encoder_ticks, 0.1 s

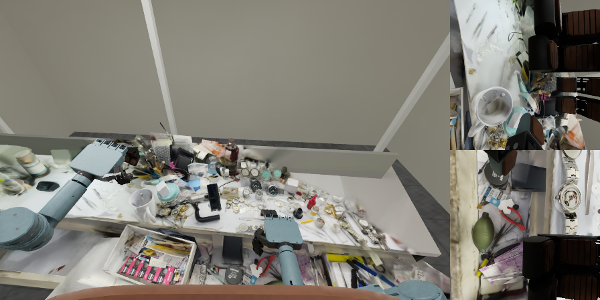R joints 127 -86 -20 79 -35 -95 -66, 379 -144 14, -16 12 -98, -85 49 19, 131, tips -77 -47 122, -119 -195 100, -94 -207 96, -14 -82 62, 5 -92 53. L joints -160 -38 8 117 43 -59 78, 508 330 251, 25 3 -97, 96 11 25, 36, tips -73 78 104, -75 122 111, -53 135 111, -12 83 62, 8 92 53. Torso joints 247. Base. Camera 57 0 698, 78 1 -63, 1 -100 -1
3493,1072,1818,2941,1654,969,1302,131,-77,-47,122,-119,-195,100,-94,-207,96,-14,-82,62,5,-92,53,231,1614,2134,3379,2540,1375,2939,36,-73,78,104,-75,122,111,-53,135,111,-12,83,62,8,92,53,247,0,0,2048

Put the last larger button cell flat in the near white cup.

3499,1076,1826,2968,1655,957,1284,131,-77,-48,122,-119,-194,101,-93,-206,97,-14,-81,62,5,-92,53,231,1614,2134,3379,2540,1375,2939,36,-73,78,104,-74,121,111,-53,135,111,-12,83,62,8,92,53,247,0,0,2048
